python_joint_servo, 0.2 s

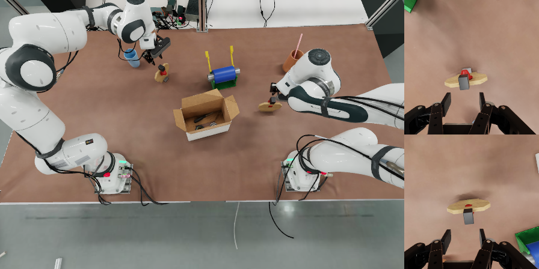R joints 24 -33 1 -166 -8 141 -141, 337 -386 195, 16 -2 -99, 13 99 0, 55. L joints 20 26 -51 -107 26 122 90, 568 270 189, 1 1 -100, -75 66 0, 56. Camera -151 9 1051, 30 1 -95, -1 -100 -1
right.servo_j([0.418, -0.576, 0.010, -2.890, -0.133, 2.457, -2.465])
right.gripper.move(0.055)
left.servo_j([0.345, 0.454, -0.885, -1.871, 0.457, 2.137, 1.563])
left.gripper.move(0.056)

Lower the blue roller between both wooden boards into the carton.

right.servo_j([0.433, -0.606, 0.001, -2.933, -0.141, 2.491, -2.509])
left.servo_j([0.344, 0.466, -0.887, -1.858, 0.446, 2.133, 1.570])
